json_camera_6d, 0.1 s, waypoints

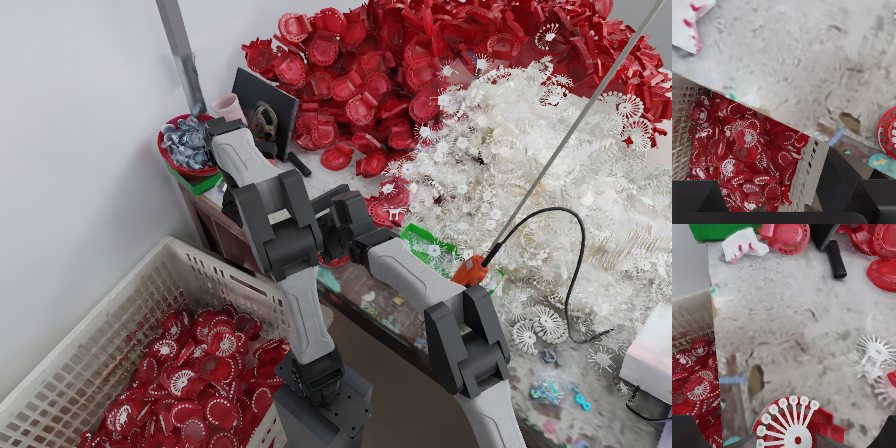R -12 51 1009, -43 -11 90, 82 -46 34, 48. L -191 3 954, 6 44 90, 97 17 -15, 33. Camera 1302, 0 -63 -78
{"right": {"position": [-0.012, 0.051, 1.009], "rotation": [-0.375, -0.880, -0.291, 0.821, -0.461, 0.337], "gripper": 0.048}, "left": {"position": [-0.191, 0.003, 0.954], "rotation": [0.215, -0.884, 0.415, 0.975, 0.166, -0.150], "gripper": 0.033}}

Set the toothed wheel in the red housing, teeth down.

{"right": {"position": [-0.014, 0.053, 1.009], "rotation": [-0.381, -0.882, -0.276, 0.824, -0.460, 0.332], "gripper": 0.039}, "left": {"position": [-0.191, 0.003, 0.953], "rotation": [0.204, -0.886, 0.415, 0.977, 0.156, -0.147], "gripper": 0.034}}
